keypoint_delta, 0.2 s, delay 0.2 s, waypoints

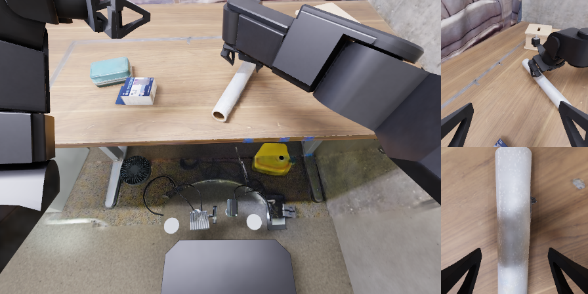R 73 394 514, 11 96 25, 91 0 -41, 78. L -180 201 445, 71 37 59, 64 0 -77, 99. Base. Camera 454, -1 87 50, 100 1 0

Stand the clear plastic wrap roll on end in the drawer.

R502511504505500500496500503 L501499499498501503497500501 B500500500
